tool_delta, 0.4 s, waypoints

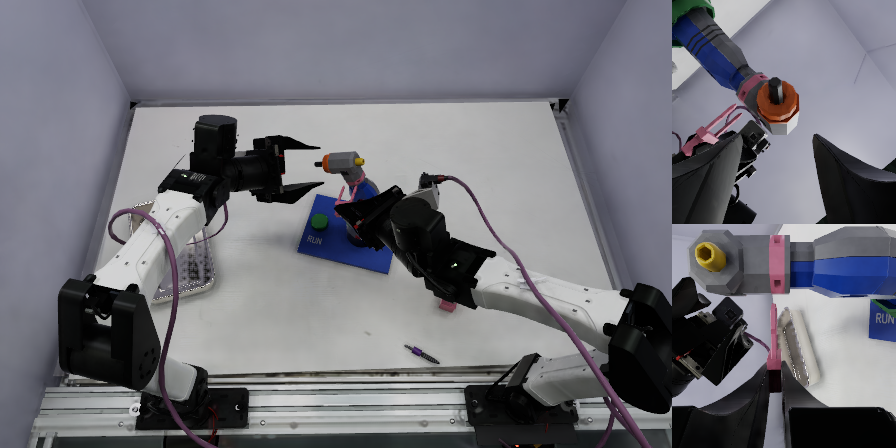R 23 736 452, -48 31 82, 41 91 -11, 10. L -40 701 519, 75 46 48, -9 -65 76, 59. Camera 969, 0 87 50, 100 -1 0

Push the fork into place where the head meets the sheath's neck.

R499501500500499500490 L500500521500499500501
